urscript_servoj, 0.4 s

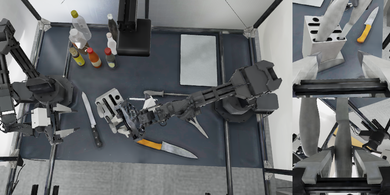R joints 19 13 -5 -17 27 164, -175 100 279, -17 80 -58, -72 -50 -48, 31. L joints -76 -26 40 62 86 -104, -162 247 277, 23 -83 -50, -97 -26 -2, 61. Camera -267 -27 1037, 26 1 -96, 5 -100 0
servoj([0.3280, 0.2287, -0.0868, -0.2942, 0.4749, 2.8555]) # right
rq_move(128) # right
servoj([-1.3339, -0.4512, 0.6898, 1.0889, 1.4977, -1.8147]) # left
rq_move(5) # left

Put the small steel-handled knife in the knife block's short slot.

servoj([0.2923, 0.2790, -0.0443, -0.2912, 0.3965, 2.8549]) # right
rq_move(255) # right
rq_move(1) # left
